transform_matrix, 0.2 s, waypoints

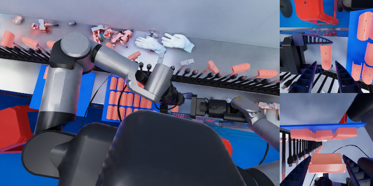R 241 -132 100, -9 91 -41, -100 -9 0, 75. L 244 -120 144, -2 -41 -91, -8 91 -40, 44. Camera 122 20 864, 18 4 -98, 23 -97 0
right matrix: 0.035 -0.996 -0.087 0.241 -0.405 -0.094 0.909 -0.132 -0.914 0.003 -0.407 0.100; gripper: 0.075
left matrix: -0.996 -0.084 -0.022 0.244 -0.068 0.911 -0.407 -0.120 0.054 -0.404 -0.913 0.144; gripper: 0.044

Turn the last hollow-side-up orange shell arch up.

right matrix: 0.035 -0.996 -0.087 0.241 -0.405 -0.093 0.909 -0.133 -0.914 0.003 -0.407 0.101; gripper: 0.068
left matrix: -0.996 -0.085 -0.023 0.243 -0.068 0.911 -0.406 -0.123 0.055 -0.403 -0.914 0.135
